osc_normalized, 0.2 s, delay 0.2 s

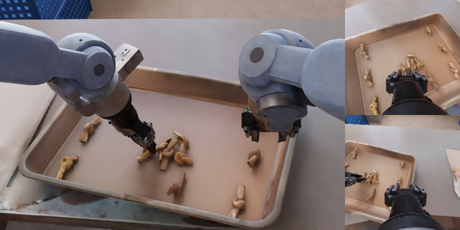R 567 -245 98, 44 -1 -90, 0 -100 1, 34. L 609 -8 25, 26 -18 -95, -57 -82 0, 26. Camera 0 -198 705, 71 15 -69, 11 -99 -11

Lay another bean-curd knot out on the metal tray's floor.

[0.000, -0.005, -0.001, 0.000, 0.000, 0.000, 0.32, -0.003, -0.002, 0.000, 0.000, 0.000, 0.000, 0.70]
